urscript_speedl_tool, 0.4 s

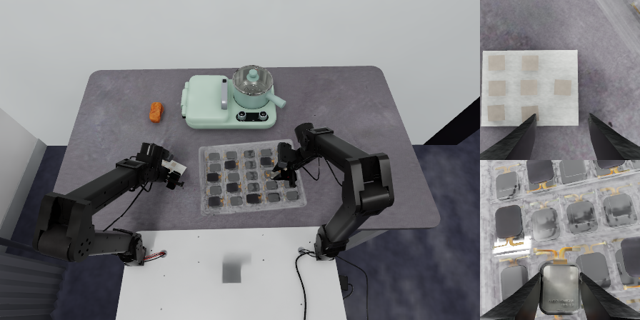R 142 851 407, -56 82 -10, 5 15 99, 33. L -240 873 407, 18 91 37, 89 0 -45, 45. Camera 916, 1 88 48, 100 -2 0

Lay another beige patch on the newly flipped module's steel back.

speedl(in_tool([-0.035, -0.006, 0.002, -0.09, -0.21, -0.26]), a=5) # right
rq_move(177) # right
speedl(in_tool([-0.002, -0.002, 0.000, 0.01, 0.00, 0.00]), a=5) # left
rq_move(122) # left
